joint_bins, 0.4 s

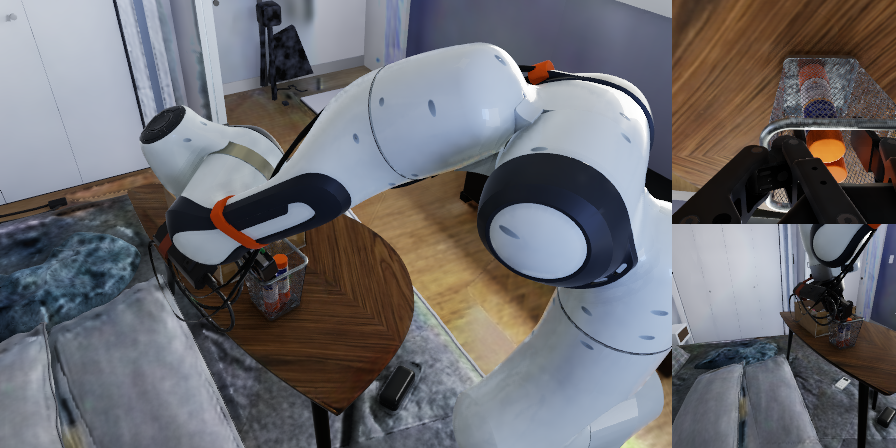R joints -18 -6 41 -125 -16 114 118, 476 127 96, 2 -34 -94, 100 5 0, 39. Camera -141 433 739, 63 -47 -62, -59 -80 1

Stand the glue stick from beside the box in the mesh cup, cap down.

128 116 125 150 137 99 114 111
